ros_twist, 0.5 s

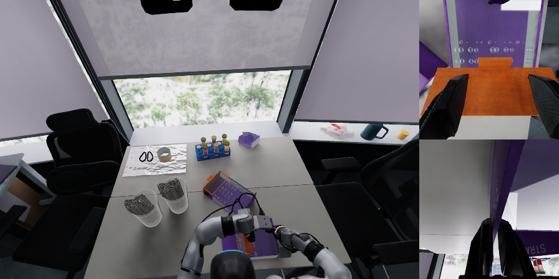R 256 -238 78, 46 2 -89, -2 100 1, 5. L 230 -114 147, -1 -24 -97, -100 -1 1, 59. Camera -48 46 1020, 69 -1 -72, -4 -100 -3

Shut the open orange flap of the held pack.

right_twist: {linear: {x: 0.000, y: 0.000, z: 0.000}, angular: {x: 0.00, y: 0.00, z: 0.00}}
right_gripper: {position: 0.000}
left_twist: {linear: {x: 0.003, y: -0.004, z: -0.013}, angular: {x: 0.00, y: -0.01, z: 0.00}}
left_gripper: {position: 0.060}
